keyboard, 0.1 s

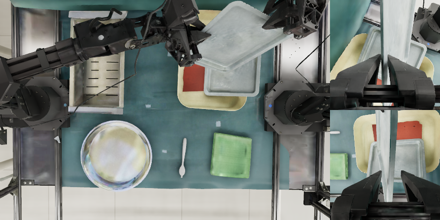R 213 482 193, -44 89 -14, 10 21 97, 29. L 96 545 180, 84 51 18, 29 -16 -94, 6. Camera 859, -1 100 -2, 100 1 0

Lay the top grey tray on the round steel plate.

R> d5 r14 w2 i1 j1 z5 L> r1 x6
